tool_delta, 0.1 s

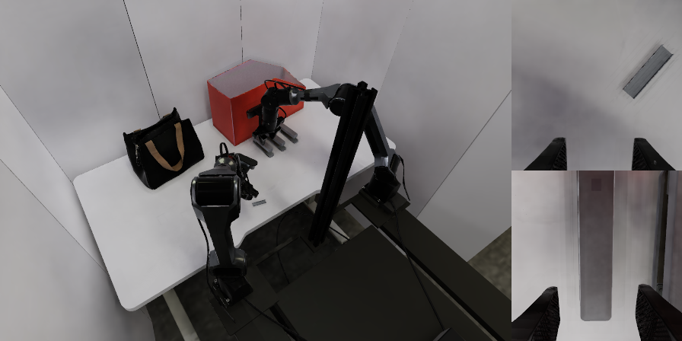R 44 919 909, -5 100 7, 79 -1 62, 44. L -48 905 634, 13 97 20, 85 -1 -53, 36. Camera 992, 0 78 63, 100 0 0

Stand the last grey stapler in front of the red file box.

R484506480499499500499 L500500500500500500501
